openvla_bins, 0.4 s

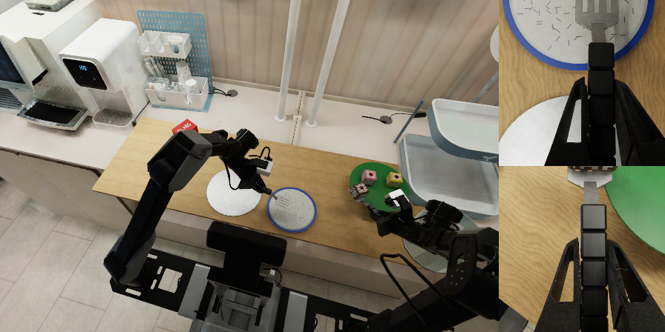R 397 152 820, -28 -18 94, 93 -29 23, 16. L 42 77 877, 57 63 53, -34 76 -55, 16. Camera 904, 0 -58 -82

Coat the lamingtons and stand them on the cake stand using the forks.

157 132 127 126 160 171 0 128 128 128 128 128 128 0
